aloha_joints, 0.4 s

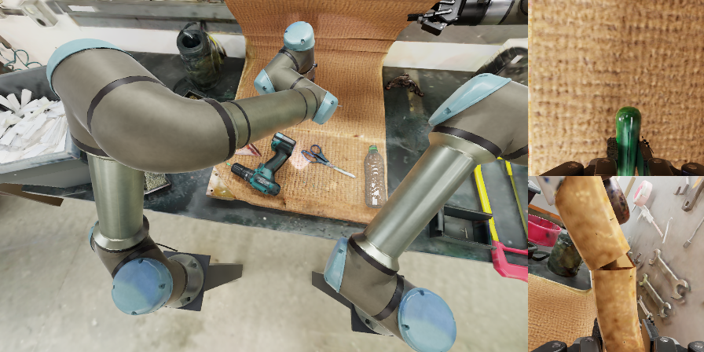R joints 58 -31 25 -38 -18 17, 852 -376 304, 31 93 -21, 89 -20 42, 32. L joints 51 -54 84 -136 -91 52, 668 -66 86, 20 -17 -97, 98 2 20, 18. Camera 77 1 748, 38 9 -92, 10 -99 -6
[0.894, -0.936, 1.469, -2.368, -1.586, 0.902, 0.20, 1.014, -0.533, 0.431, -0.659, -0.320, 0.304, 0.36]

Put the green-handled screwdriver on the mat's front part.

[0.633, -1.196, 1.915, -2.549, -1.521, 0.650, 0.00, 1.014, -0.533, 0.431, -0.659, -0.320, 0.304, 0.00]
